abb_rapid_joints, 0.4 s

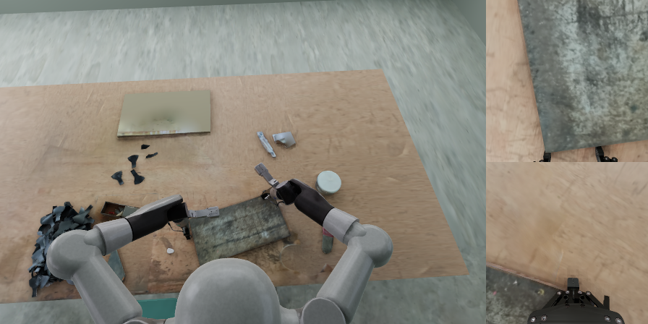R joints 77 44 -101 -81 92 41 -10, 533 -171 16, 38 24 -89, 54 -84 1, 0. L joints -98 39 128 -97 -52 49 -32, 385 199 16, 1 0 -100, -99 -16 -1, 69. Camera 80 -37 1216, 46 -3 -89, -7 -100 0
T_ROB_R: MoveAbsJ [76.9,44.0,-101.1,-81.3,91.7,40.5,-10.1], vmax, fine, tool0;
T_ROB_R: g_MoveTo 0.0;
T_ROB_L: MoveAbsJ [-97.9,38.9,128.4,-97.0,-51.9,49.1,-31.8], vmax, fine, tool0;
T_ROB_L: g_MoveTo 68.7;

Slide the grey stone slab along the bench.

T_ROB_L: MoveAbsJ [-96.6,41.2,126.4,-101.5,-55.2,53.1,-26.9], vmax, fine, tool0;
T_ROB_L: g_MoveTo 69.4;
